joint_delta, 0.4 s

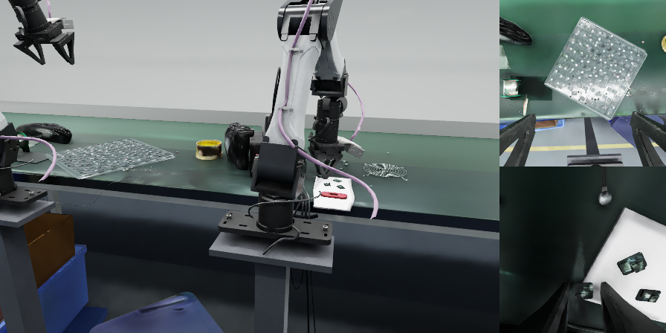R joints -11 114 73 -47 -1 57, 352 -374 16, 2 2 -100, -92 -38 -3, 29. L joints 12 75 91 -80 7 11, 275 349 300, 46 -2 -89, -1 -100 2, 90. Camera -577 -409 337, 92 23 -32, 25 -97 0

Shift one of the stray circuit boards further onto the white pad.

R500500500500500500483
